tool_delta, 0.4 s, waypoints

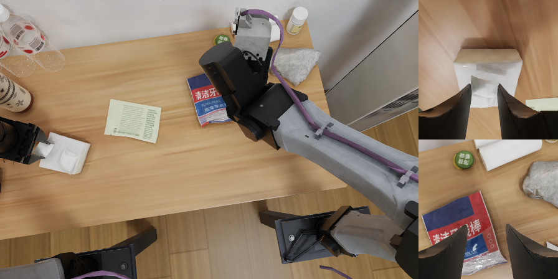R 70 580 279, 8 58 81, 100 -1 -9, 46. L -388 640 116, -17 99 4, 25 0 97, 30. Camera 707, 0 98 21, 100 0 0

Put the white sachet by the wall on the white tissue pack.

R500500500500500500499 L493498517502499498470
